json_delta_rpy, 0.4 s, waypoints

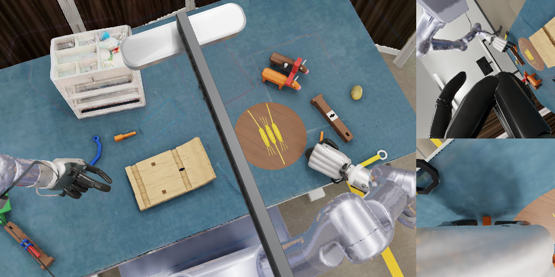R 267 -403 12, 44 -25 -86, 53 85 3, 24, tips -13 98 111, -31 115 141, -31 74 86, -43 74 67, -58 71 57. L 307 188 247, -35 -92 -19, 54 -3 -84, 54, tips 24 89 126, 45 130 145, 34 77 77, 47 83 63, 62 81 51. Camera -24 59 1262, 33 -12 -94, -35 -94 0

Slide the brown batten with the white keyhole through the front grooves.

{"right": {"position": {"x": -8.8, "y": 5.9, "z": 18.3}, "rotation": {"roll": 0.1, "pitch": 0.1, "yaw": 0.6}, "grip": 0.32, "thumb": {"thumb_x": 0.1, "thumb_y": 0.1, "thumb_z": -0.2}, "index": {"index_x": 0.0, "index_y": -0.2, "index_z": -0.1}, "middle": {"middle_x": 0.1, "middle_y": 0.0, "middle_z": -0.2}}, "left": {"position": {"x": -0.3, "y": 0.0, "z": -0.2}, "grip": 0.61, "thumb": {"thumb_x": -0.1, "thumb_y": 0.1, "thumb_z": -0.2}}}
